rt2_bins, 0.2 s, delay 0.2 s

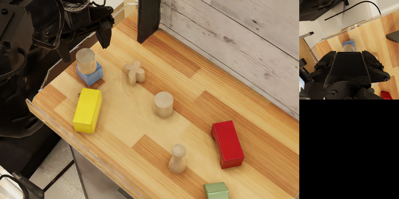R 281 161 81, 1 2 -100, 92 -40 0, 50. Camera 15 -179 637, 40 32 -86, 63 -78 0

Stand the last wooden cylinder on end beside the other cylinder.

0 128 128 117 127 129 128 4
